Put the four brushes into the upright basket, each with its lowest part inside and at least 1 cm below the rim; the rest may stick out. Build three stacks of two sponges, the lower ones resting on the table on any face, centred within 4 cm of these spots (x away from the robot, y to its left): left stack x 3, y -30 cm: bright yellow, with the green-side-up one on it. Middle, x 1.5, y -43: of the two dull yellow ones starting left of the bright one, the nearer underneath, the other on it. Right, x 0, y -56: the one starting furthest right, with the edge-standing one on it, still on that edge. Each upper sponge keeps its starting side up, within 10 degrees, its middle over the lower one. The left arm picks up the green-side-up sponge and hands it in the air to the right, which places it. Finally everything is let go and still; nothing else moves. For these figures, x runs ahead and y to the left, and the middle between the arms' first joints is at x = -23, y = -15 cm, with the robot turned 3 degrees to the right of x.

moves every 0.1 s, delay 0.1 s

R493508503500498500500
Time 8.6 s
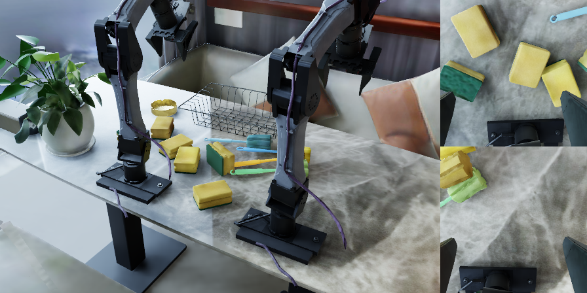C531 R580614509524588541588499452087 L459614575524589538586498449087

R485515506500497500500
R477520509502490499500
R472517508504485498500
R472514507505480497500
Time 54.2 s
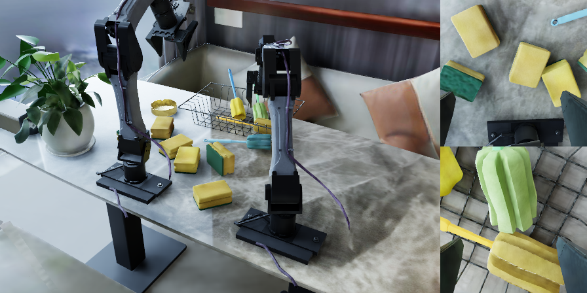C531 R537666592503583555599503490086 L459614575524589538586498449087

R487458462500514500500
R487467459498516501500
R488475458497518501500
R489480459497519501500
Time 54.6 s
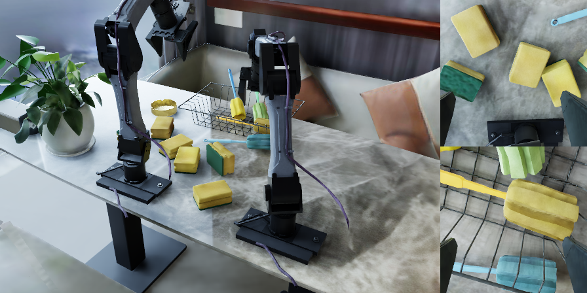C531 R531660578510587548598501478087 L459614575524589538586498449087

R488480459497519502500
R488480459497519502500
R488480460498520503500
R487481461499520503500
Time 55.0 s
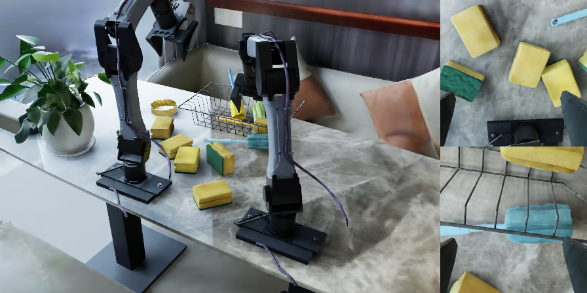C531 R526661564517591537593498462087 L459614575524589538586498449087

R487483460499520503500
R487484460499520504500 L505509499500502500500
R487484460498520504500 L511519497501503500500
R487485460498520505500 L516529494502509499500
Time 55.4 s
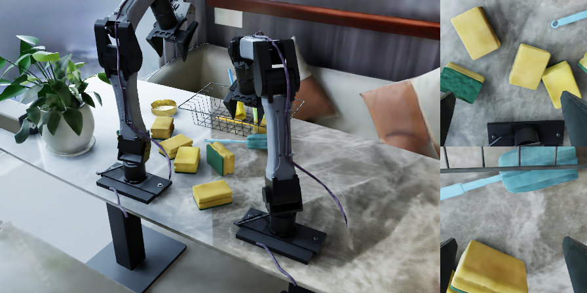C531 R520661549520595525585496447087 L461617576525589538585498447087

R486486461499520505500 L518531490503514498500
R485487460499520506500 L517528489505519496500
R484487460499520506500 L518527488505524495500
R483488460499520507500 L519526488505527495500
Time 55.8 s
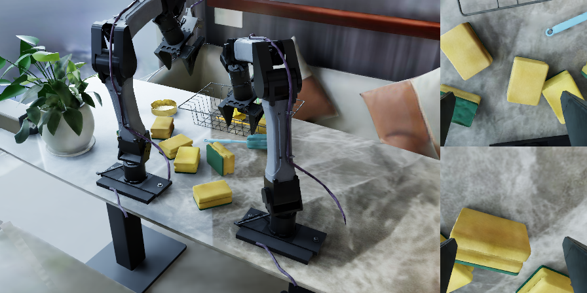C531 R515661535522596515574494433087 L466628576533587538576499436087

R482489459499520508500 L520526488505528495500
R482490458498520509500 L521526488505529494500
R481490458498520510500 L521526488505529493500
R480491458498520510500 L522525488504530492460
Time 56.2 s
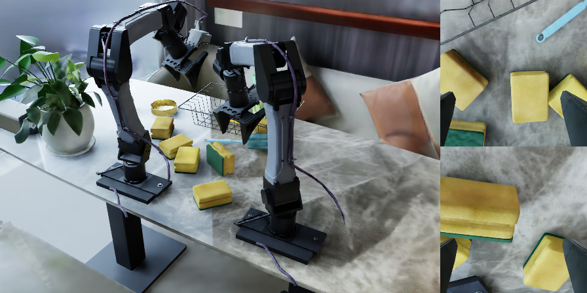C531 R510661522519598507562494422087 L472638574546583531558499418087

R480491458497519510500 L522525487504530492460
R480493458497519511500 L522525488504530491461
R480494458497519511500 L522526488504530491482
R480497457498518510500 L522526488503530490490
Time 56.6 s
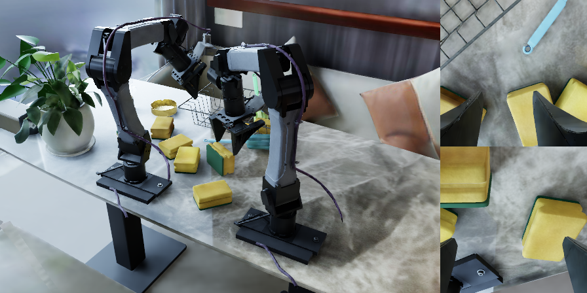C531 R504661508513599501549494413087 L478646573559578520533499406031

R480498458498517510500 L523529489502530490500
R482502460498515508500 L523530489501530490500
R483504464499513507500 L522529489501530490500
R485507471500511506500 L522528489501528490500
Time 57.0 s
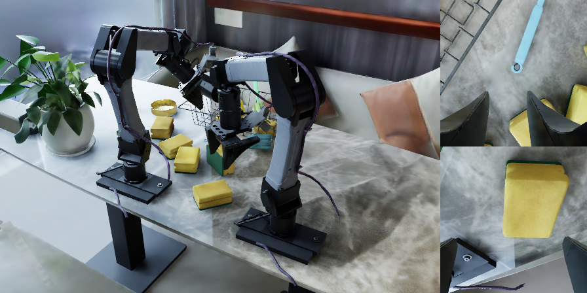C531 R498664494508600496539493408087 L484656571568574502506498400031

R488507478500509506500 L521526490501525490500
R493503486500507505500 L516518491501518491500
R495503490500505504500 L515515491500514492500
R495503493501503503500 L513514491500511494500
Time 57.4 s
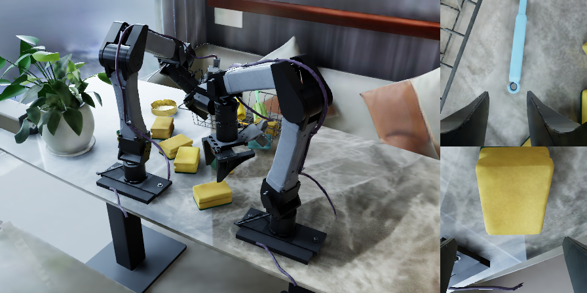C531 R496668489505600495533494406087 L488663570571569490487499401031

R496503493501502503500 L512515491499509495500
R497502495501502503500 L510514491498507496500
R498501496501502503500 L508512492498505497500
R498500497501501503500 L507511492498504497500
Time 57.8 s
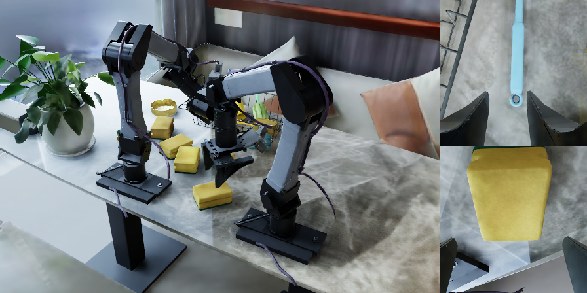C531 R495672488505600496532494405087 L491667570572568486481500402031

R498498497501501503500 L506510492497503497500
R498496498501501503500 L506510492497502498500
R498495498501501503500 L506511492497502498500
R498494498501500503500 L505510491497502498500
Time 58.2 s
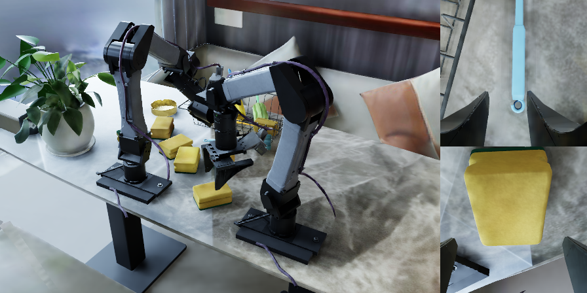C531 R495673487505600496531494405087 L492669570573567486479502402031

R498494498501500503500 L503508491496501499500
R498494498501500503500 L502506492496501499500
R499495498 L503504493496501498500
R499497498 L502504493496501498500
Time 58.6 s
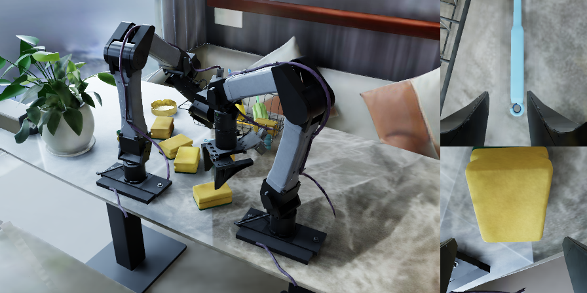C531 R494671487503600497531496405087 L492670569573567486479502402031

R500499498 L502504493496501498500
L502503494497501499500
L502501497
L502500498
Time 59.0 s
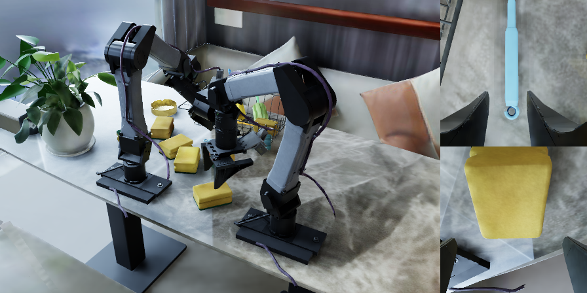C531 R494671487502600497531496405087 L493671568573566483478499402031

hold
hold
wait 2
R498509500 L501509500
R496519499500499500500 L502518499
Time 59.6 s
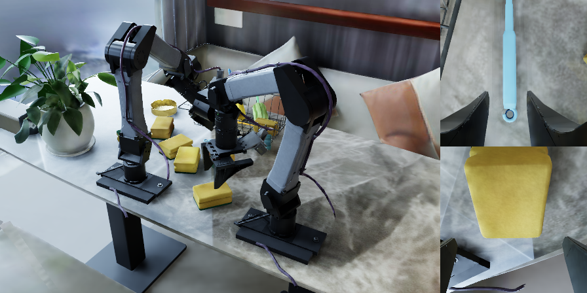C531 R494672487502600497531496405087 L493672568574566483478500402031

R496525499 L501524497
R498525499 L499523497
R500519499498499498500 L498515498
R501516499498499498500 L499513499
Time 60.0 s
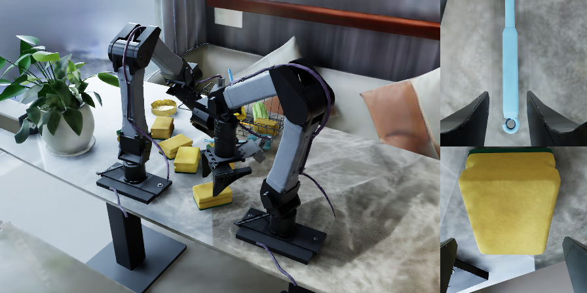C531 R493679486502600497532497405087 L494679567573566482478499402031

R500515500 L499511500
R500514500 L499511500
R500513499 L499510499
R500512500 L499509500
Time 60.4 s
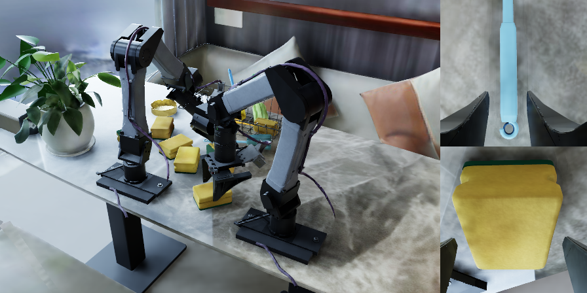C531 R493682487502600498532497405087 L494683568574566483478499402031

R500512500 L499509499
R501509499 L499509500
R500506499 L499509500
R500505500 L499506500
